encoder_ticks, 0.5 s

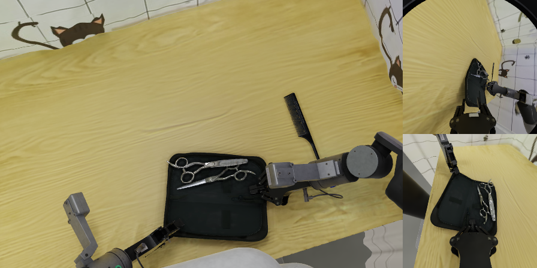R joints -28 58 -10 -111 13 3 48, 241 -150 15, 13 74 -66, 99 -17 0, 0. L joints 37 31 10 -132 -104 43 36, 205 42 53, 26 -72 -65, 22 -61 76, 37. Camera 110 9 1078, 26 -8 -96, -29 -96 0
1727,2713,1936,782,2200,2078,2598,0,2472,2406,2167,547,861,2533,2457,37

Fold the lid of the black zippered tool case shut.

1729,2712,1932,785,2196,2082,2597,0,2430,2400,2163,560,816,2554,2430,38
